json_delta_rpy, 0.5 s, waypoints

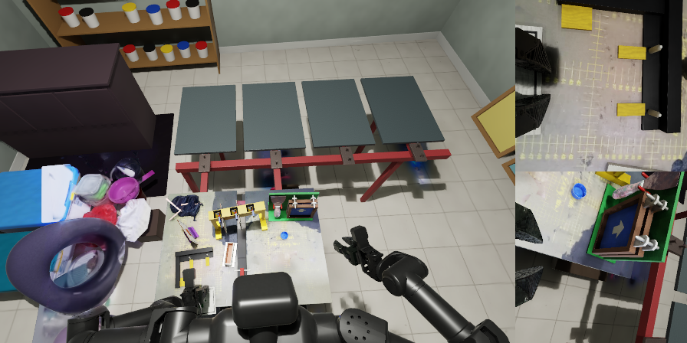R 313 -353 232, 55 17 -82, 29 -96 0, 29. L 168 294 14, 31 3 -95, 10 -100 0, 27. Camera 66 -2 1351, 48 0 -88, -4 -100 -2

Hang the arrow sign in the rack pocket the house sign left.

{"right": {"position": {"x": 0.0, "y": -0.1, "z": 0.0}}, "left": {"position": {"x": 5.4, "y": 1.2, "z": 11.2}, "rotation": {"roll": 0.1, "pitch": 0.4, "yaw": -0.1}}}
